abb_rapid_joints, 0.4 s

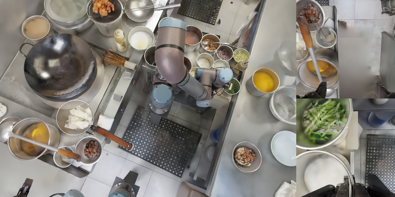R joints -76 -90 145 -146 -86 -165, -282 -540 42, 0 -7 -100, 0 100 -7, 6. L joints 71 -125 112 -103 -82 -15, 381 365 443, 47 -1 -88, 1 100 -1, 88. Camera -41 1 1338, 9 -23 -97, -93 -38 0
T_ROB_R: MoveAbsJ [-75.6,-90.5,145.0,-146.0,-86.1,-164.8], vmax, fine, tool0;
T_ROB_R: g_MoveTo 5.8;
T_ROB_L: MoveAbsJ [71.4,-125.3,112.4,-103.5,-81.7,-15.5], vmax, fine, tool0;
T_ROB_L: g_MoveTo 87.6;

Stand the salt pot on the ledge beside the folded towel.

T_ROB_R: MoveAbsJ [-75.5,-92.5,144.0,-143.0,-86.1,-164.8], vmax, fine, tool0;
T_ROB_R: g_MoveTo 0.3;
